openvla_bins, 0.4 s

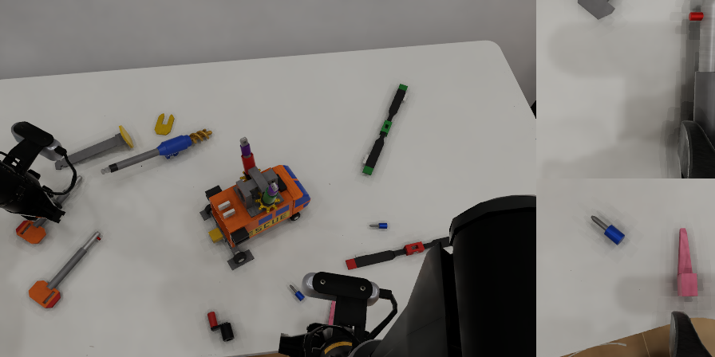R 89 215 643, 5 10 99, 99 15 -6, 27. L -361 46 788, 13 30 94, 87 42 -26, 11. Camera 718, 0 -51 -86

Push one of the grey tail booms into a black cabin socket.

128 128 128 128 128 128 67 127 119 116 128 128 128 0
